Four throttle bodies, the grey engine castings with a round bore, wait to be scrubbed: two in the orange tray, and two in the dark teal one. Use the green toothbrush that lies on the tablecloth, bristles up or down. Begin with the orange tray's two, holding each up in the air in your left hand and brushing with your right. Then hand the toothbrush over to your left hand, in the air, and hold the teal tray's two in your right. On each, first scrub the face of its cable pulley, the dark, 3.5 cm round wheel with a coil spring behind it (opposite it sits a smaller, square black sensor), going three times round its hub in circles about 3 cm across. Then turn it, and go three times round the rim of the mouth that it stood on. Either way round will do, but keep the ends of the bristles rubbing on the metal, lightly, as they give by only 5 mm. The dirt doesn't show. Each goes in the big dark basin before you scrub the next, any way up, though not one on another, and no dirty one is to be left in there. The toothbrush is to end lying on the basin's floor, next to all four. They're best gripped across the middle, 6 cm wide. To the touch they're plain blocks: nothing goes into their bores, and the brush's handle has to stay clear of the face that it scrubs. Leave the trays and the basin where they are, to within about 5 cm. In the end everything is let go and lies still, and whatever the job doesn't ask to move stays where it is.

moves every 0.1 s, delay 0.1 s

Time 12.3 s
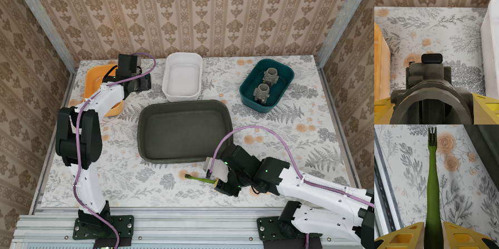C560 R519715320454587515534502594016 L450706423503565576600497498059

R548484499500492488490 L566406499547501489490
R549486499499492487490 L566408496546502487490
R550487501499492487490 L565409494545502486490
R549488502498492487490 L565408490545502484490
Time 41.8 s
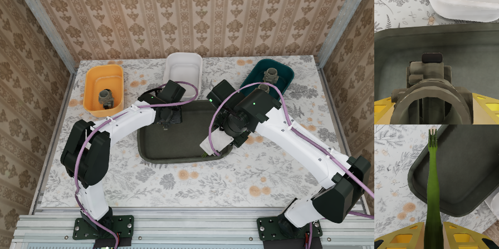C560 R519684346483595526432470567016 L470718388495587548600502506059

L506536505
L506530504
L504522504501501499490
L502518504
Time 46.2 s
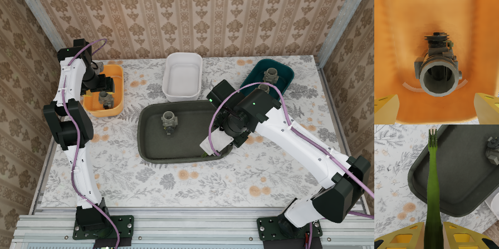C560 R519685346483595525432470567016 L403713414499599517600499509072

L499497503
L499497503
L499497502
hold
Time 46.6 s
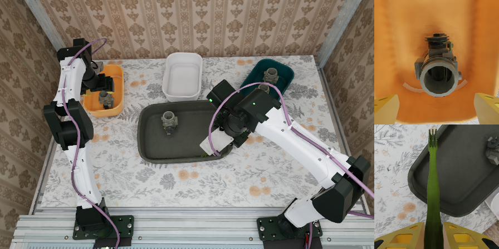C560 R519685346483595525432470567016 L403712415499598518600499509072

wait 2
L500509502
L501518504500500501500
L501530506
L501539508
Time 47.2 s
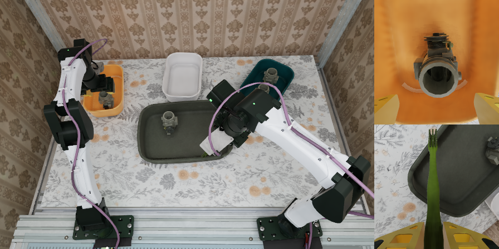C560 R519685346483595525432470567016 L403715414500599516600499509072

L499539511
L498537512503499502500
L497527512504499502500
L497519511504499502500
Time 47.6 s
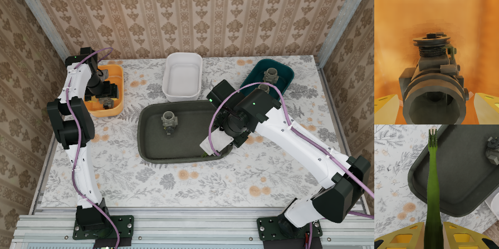C560 R519685346483595525432470567016 L404726415500599514600499508072

L497511510504499502500
L498508507503499502500
L498508504
L498508502
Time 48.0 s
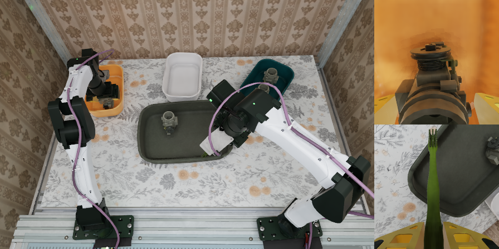C560 R519685346483595525432470567016 L404727417500599517600499508072

L497508501
L497508501
L497505502
L497502503
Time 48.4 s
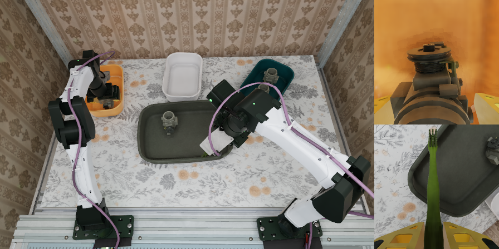C560 R519685346483595525432470567016 L404729417499599517600500508072

L498500502
hold
hold
hold
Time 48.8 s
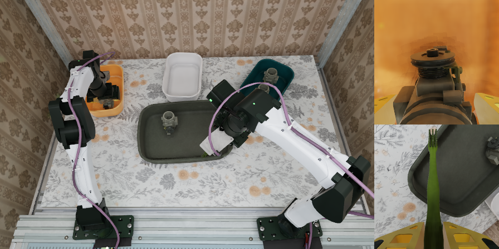C560 R519685346483595525432470567016 L403729417498598517600500509072

hold
hold
L500499500500500499460
L500499500500500499460
L501499499500500499460
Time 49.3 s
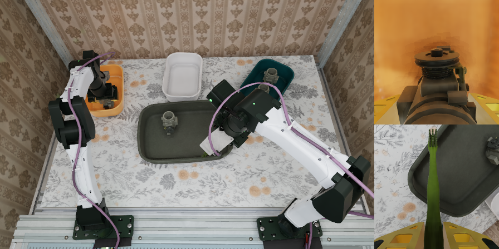C560 R519685346483595525432470567016 L403729417497598517600501509059

L501499500500500499460
L501499500500500499460
L502470503503500499490
L503440506507500498490
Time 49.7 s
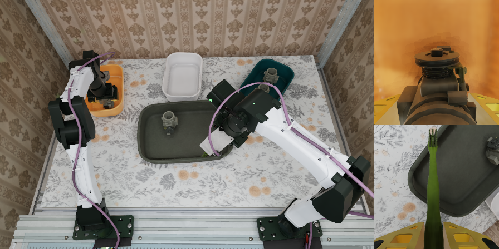C560 R519685346483595525432470567016 L403729417497598517600501509059

L508420502509501497490
R500499500 L513408498511502496490
R502498501503499499490 L527419481506503493490
R504496501504499498490 L540423468503504490490
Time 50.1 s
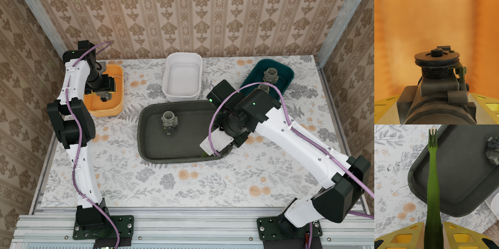C560 R520685346483595526432470567016 L406714417500598519600499509059

R507493502506499498490 L557427460503505487490
R509489502509500498490 L567431458504506484490
R510487501510499498490 L572440454503506483490
R510483500512499498490 L572448452503506482490
